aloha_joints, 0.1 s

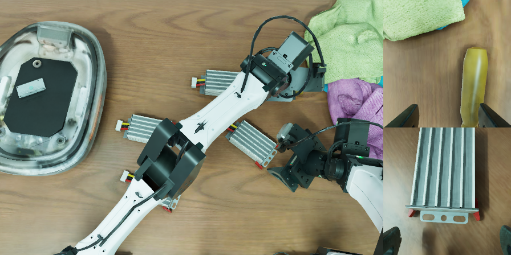R joints -8 82 30 -19 -35 -56, 262 -192 36, 35 53 -77, 81 -59 -4, 83. L joints -47 154 143 -45 0 50, 455 -211 56, 40 -40 -83, -90 -1 -43, 50. Camera 30 27 906, 33 -1 -94, 0 -100 1
[-0.812, 2.695, 2.492, -0.784, 0.006, 0.878, 0.55, -0.145, 1.435, 0.521, -0.329, -0.616, -0.980, 0.92]

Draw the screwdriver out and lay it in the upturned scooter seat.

[-0.811, 2.676, 2.464, -0.761, 0.006, 0.874, 0.56, -0.145, 1.435, 0.522, -0.329, -0.616, -0.980, 0.93]
